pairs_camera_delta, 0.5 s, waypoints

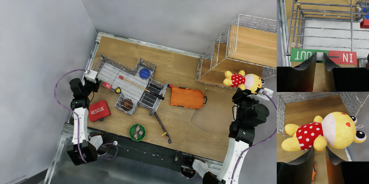R 530 -9 788, 39 -81 44, 91 40 -8, 23. L -257 -74 988, 36 -67 65, 91 40 -9, 15. Camera 1117, 0 -19 -98

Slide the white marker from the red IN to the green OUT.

R: position x=+20 y=-69 z=+14 rotation rx=+1.0 ry=+0.3 rz=-1.8 grip=-23 | L: position x=-8 y=-4 z=+1 rotation rx=+0.3 ry=-0.9 rz=-1.5 grip=+19
